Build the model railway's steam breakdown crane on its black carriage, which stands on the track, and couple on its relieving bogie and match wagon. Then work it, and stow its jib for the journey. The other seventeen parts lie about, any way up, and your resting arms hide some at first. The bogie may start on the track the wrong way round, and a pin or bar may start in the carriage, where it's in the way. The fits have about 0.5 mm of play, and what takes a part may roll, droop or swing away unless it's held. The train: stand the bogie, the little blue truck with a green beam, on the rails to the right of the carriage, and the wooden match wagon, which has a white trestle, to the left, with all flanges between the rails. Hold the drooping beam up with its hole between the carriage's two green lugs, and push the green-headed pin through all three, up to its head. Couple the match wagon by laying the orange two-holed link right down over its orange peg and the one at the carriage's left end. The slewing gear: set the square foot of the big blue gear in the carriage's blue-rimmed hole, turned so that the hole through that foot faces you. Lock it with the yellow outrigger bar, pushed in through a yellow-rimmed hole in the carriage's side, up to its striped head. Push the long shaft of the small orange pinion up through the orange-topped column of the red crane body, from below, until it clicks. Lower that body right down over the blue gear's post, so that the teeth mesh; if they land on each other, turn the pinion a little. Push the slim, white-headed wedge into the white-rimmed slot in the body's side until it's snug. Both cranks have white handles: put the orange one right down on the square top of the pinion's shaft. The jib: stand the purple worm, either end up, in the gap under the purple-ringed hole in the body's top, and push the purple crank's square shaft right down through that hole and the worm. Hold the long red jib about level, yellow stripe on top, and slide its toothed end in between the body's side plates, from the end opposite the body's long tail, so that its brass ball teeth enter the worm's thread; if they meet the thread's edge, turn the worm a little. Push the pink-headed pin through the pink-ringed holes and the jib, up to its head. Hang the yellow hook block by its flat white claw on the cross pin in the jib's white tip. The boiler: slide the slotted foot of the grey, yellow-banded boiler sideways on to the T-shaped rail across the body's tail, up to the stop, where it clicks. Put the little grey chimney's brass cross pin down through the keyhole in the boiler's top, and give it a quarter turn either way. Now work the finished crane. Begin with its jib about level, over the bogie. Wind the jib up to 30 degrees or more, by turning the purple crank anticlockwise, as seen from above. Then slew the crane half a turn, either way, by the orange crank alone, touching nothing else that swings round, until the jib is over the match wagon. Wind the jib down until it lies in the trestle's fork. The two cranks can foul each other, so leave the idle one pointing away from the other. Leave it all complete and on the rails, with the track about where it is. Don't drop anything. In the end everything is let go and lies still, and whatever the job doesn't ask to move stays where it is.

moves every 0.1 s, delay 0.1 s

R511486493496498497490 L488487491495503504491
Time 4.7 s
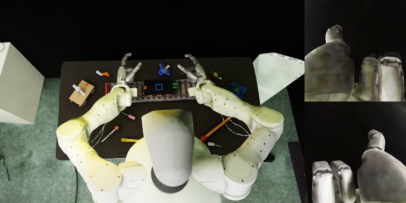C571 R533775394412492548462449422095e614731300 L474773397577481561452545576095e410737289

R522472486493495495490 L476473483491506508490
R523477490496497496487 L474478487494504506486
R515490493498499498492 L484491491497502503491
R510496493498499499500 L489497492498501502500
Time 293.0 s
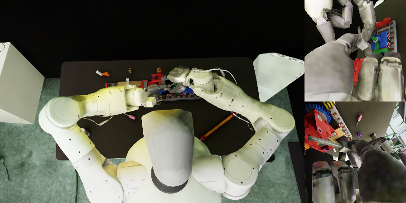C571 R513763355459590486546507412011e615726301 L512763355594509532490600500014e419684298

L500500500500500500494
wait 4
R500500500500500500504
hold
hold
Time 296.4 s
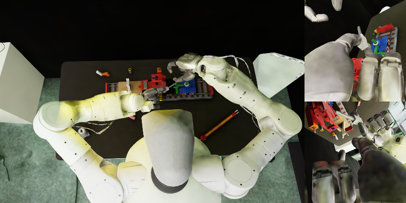C571 R520742363449585486538508408027e618721300 L509762351592496539505600498014e413689295

R506491510499505505500 L498503493499497492490
R506491509499505505500 L498502493499497493490
R508494510498506506507 L498505492499497492490
R509496511498507508507 L499508490499497489490
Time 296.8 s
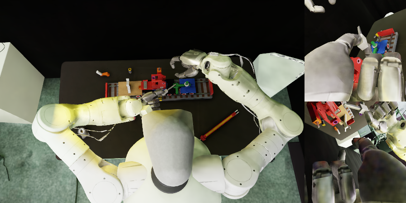C571 R522739367441580488530508405030e620721298 L509763348589486543516599498014e410694294

R509497511499507508500 L499510489499497489490
R506498507499505505500 L499507493499497492490
R507502507499505505500 L499507494498497492490
R509504509499507507500 L500509493497497490490
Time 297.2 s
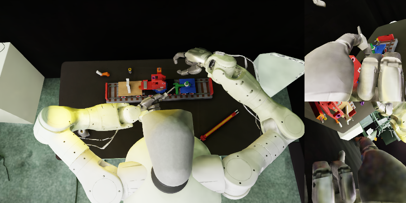C571 R525739371433574492521509403033e621722296 L508767344584475548530595498014e408700294

R510505509498508508500 L500511492497497490490
R506503506499505505500 L500507494498498493490
R505506505499504505508 L500505496497498494490
R506509506499504506508 L500506497496498493490
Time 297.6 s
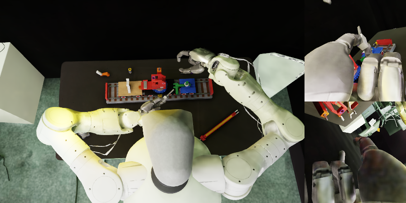C571 R528741374426567497512508401036e623724293 L508770342579467552541591495014e408706295

R507511506499504506505 L500507497496497493490
R507510506499505506500 L500507497496497493490
R505507505499504505500 L500505497497498495490
R503509504500502504507 L500504498498499496490
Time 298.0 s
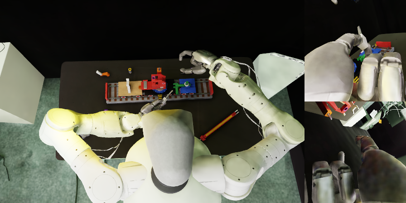C571 R531745377421561500505506400040e623726291 L508773341573463557550586492014e408711295

R503512503500501504507 L501504499498499495490
R503514503499501504500 L501504498497498495490
R502513503499501504500 L501504498497498496490
R501513503499501504500 L500504498497499496490
